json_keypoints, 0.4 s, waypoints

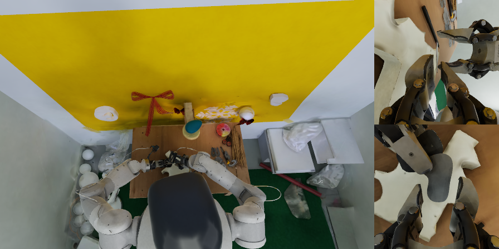R 367 46 86, 23 61 -76, 94 -35 0, 30. L 365 82 90, 18 -92 -34, -13 -36 92, 7. Camera 35 -28 1402, 41 0 -91, -4 -100 -2
{"right": {"points": [340.0, -26.3, 177.9, 343.7, 55.0, 86.3, 390.5, 37.7, 86.4]}, "left": {"points": [343.7, 192.7, 131.0, 363.0, 76.9, 102.8, 366.5, 86.6, 78.0]}}

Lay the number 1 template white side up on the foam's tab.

{"right": {"points": [339.9, -25.4, 178.5, 346.7, 54.9, 87.1, 387.2, 40.0, 87.2]}, "left": {"points": [343.6, 193.7, 130.2, 363.3, 79.1, 98.8, 366.0, 86.4, 80.3]}}
